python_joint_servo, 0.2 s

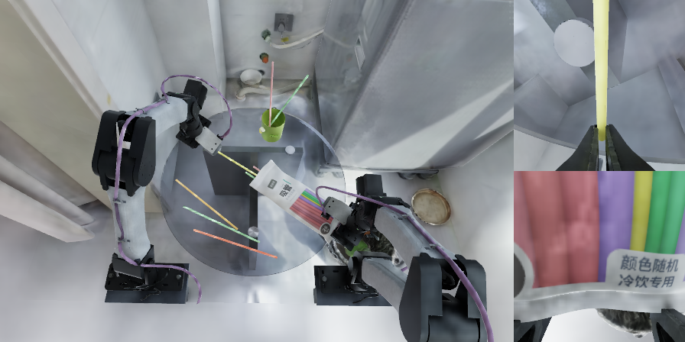R joints -3 63 20 -42 -7 -56, 142 -267 21, 9 11 -99, 81 -59 1, 70. L joints -13 123 86 -41 -3 110, 437 186 38, 22 0 -98, -82 54 -18, 4. Camera -97 2 859, 45 -1 -89, 1 -100 2
right.servo_j([-0.046, 1.102, 0.346, -0.726, -0.116, -0.984])
right.gripper.move(0.070)
left.servo_j([-0.228, 2.141, 1.505, -0.719, -0.049, 1.912])
left.gripper.move(0.004)

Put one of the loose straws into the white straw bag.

right.servo_j([-0.046, 1.102, 0.346, -0.726, -0.117, -0.984])
left.servo_j([-0.274, 2.124, 1.469, -0.695, -0.057, 1.849])
left.gripper.move(0.002)
